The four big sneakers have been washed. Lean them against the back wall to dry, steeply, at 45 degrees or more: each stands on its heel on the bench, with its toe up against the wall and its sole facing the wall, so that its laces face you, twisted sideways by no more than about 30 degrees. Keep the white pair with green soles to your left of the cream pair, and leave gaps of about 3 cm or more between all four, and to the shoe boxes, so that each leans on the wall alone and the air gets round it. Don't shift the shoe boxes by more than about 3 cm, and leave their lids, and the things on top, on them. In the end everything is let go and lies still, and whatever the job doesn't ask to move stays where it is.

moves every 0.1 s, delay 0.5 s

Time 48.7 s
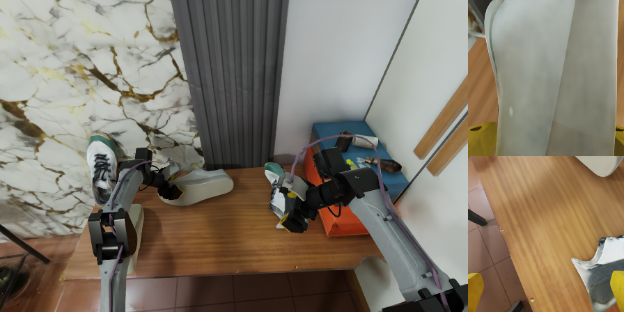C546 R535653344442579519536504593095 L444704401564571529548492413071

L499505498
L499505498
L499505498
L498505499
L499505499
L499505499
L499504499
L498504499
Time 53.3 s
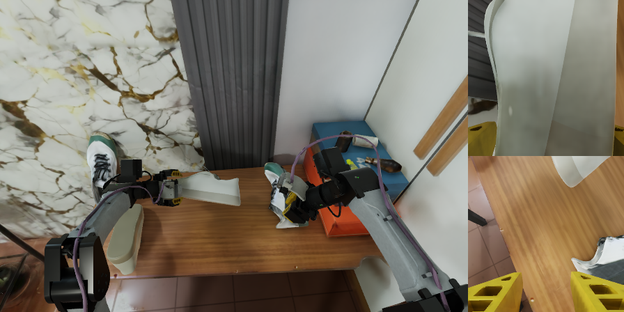C546 R535653344442579519536504593035 L454677383575548545505564424071

R479507511500499500500 L516465470539517496490
R473508515 L516471470539516497490
R469508518502499501500 L515474472537515497490
R468506521503500501500 L514475475535515498490
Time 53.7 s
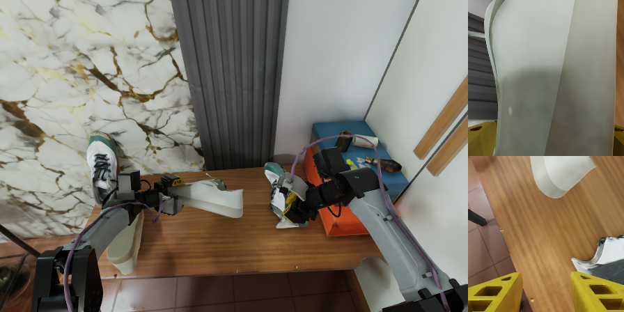C546 R535653344442579519536504593035 L458675377579538547498579439071

R466504523504500501500 L512473479532513497490
R467502522504501501500 L510471482529512497490
R475499519505502502500 L509470486524510497490
R480498516505502502500 L507469491519508497490
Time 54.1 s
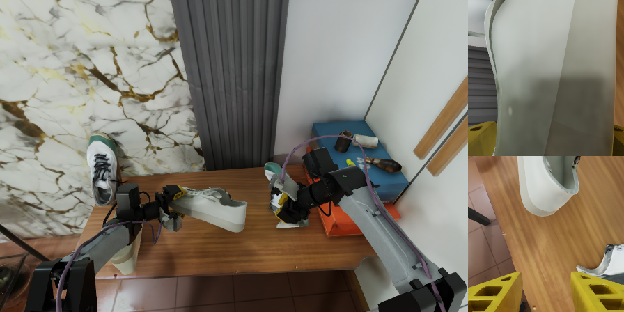C546 R529657345442580515533506594035 L462675367584526547490593465071

R482497515505502502500 L506470494515507497490
R482499513504501501500 L505473495512506498490
R483499512503501501500 L505475494510505498490
R488496511503501501500 L504476495509505498490
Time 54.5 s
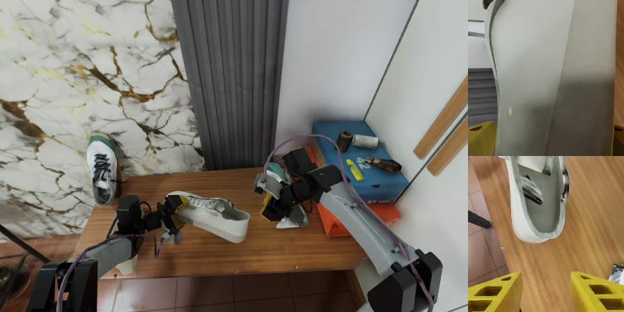C546 R519661349441580513531507595035 L464677361588519544488598483071

R490495510504501501500 L504479496508504498490
R489495509504501501500 L503485498506503498490
R488497509504501501500 L502492500
R487498509503500501500 L500497502
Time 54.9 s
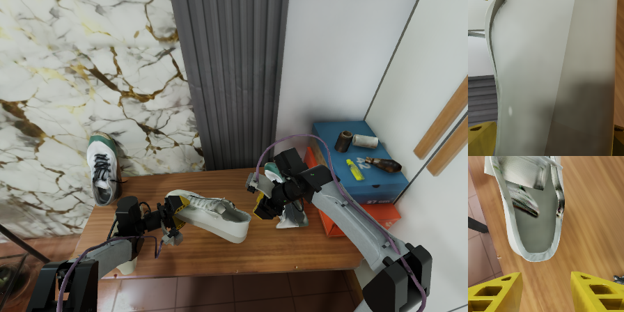C546 R514662351441579514531506595035 L465675360589515543487599491071

R487498510503501501500 L499499503
R490496509504501501500 L499501503
R492494507504501501500 L499501503
R494493506504501501500 L499501503
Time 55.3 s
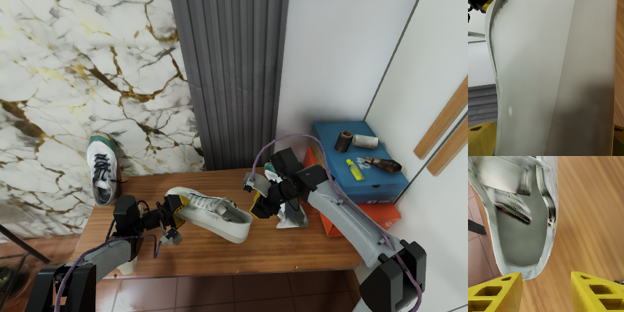C546 R512663352441579515532506595035 L466669358591511540488599499071

R495494506503501501500 L499501503
R495494506503500501500 L499501503
R495494506503500501500 L499501503
R496495505503500501500 L499501503
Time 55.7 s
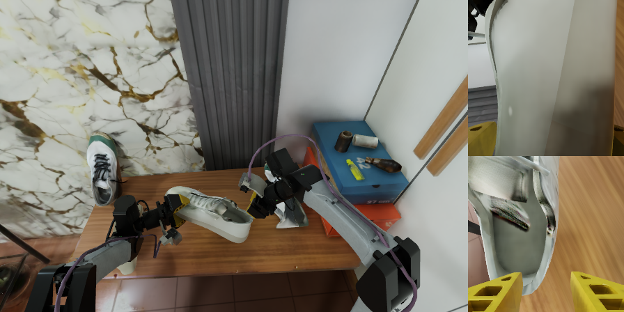C546 R510664353441579515531506595035 L467669358591510540489599500071

R498497503 L499501503
L499501502
L499502501
L500502500
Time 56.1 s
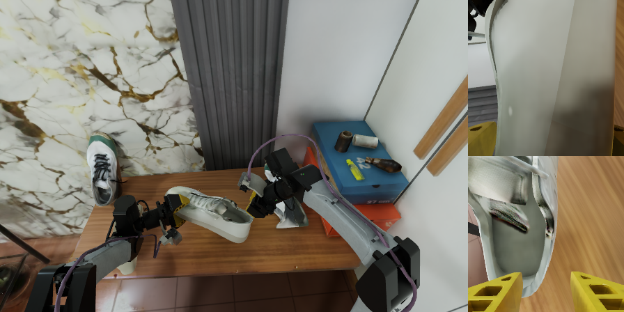C546 R509663353441579516532505595035 L467669358591510540489599500071

L500502500
L500502500
L500502500
L500502500
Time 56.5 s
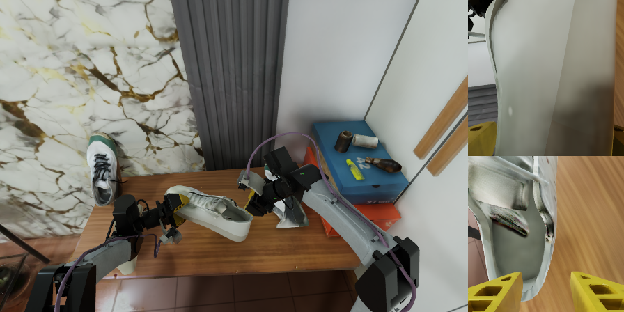C546 R508662354440578517532504595035 L466668359591510541489599500071

R492512504502500499500 L500502500
R483524508504500498500 L500502500
R482528508504500498500
R482533508
R485529510
R486524510502501500500
R487522508
R490520505
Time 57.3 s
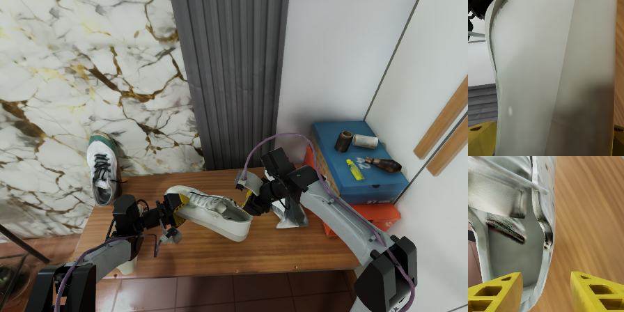C546 R505664355440578519531500595035 L466668359591510541489599500071

R492518504
R495514501
R496513500
R496514500
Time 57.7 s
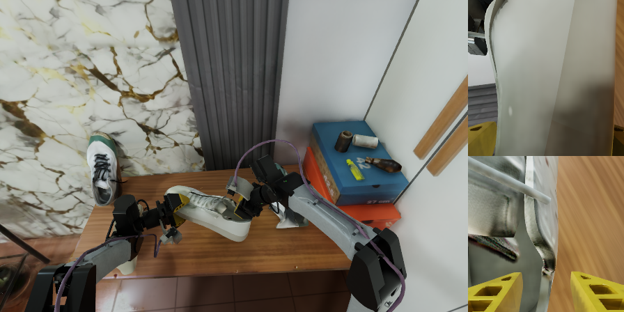C546 R500672358441578520531499595035 L466668359591510541489599499071

R496516500
R498516499
R501511498
R503505498499500499500
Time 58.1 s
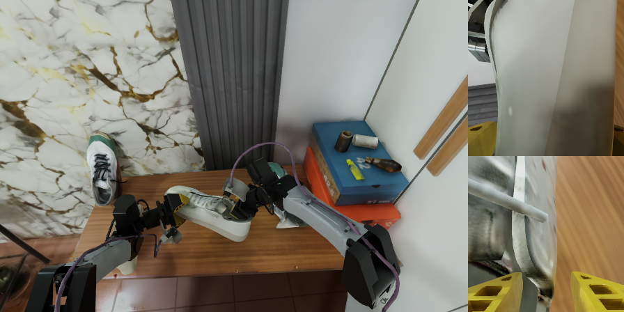C546 R497675359440577521531498595035 L466669359591510541489599499071

R503504498500500499465
R503504498499500499465
R504504498500500499482
R504505497500499499482
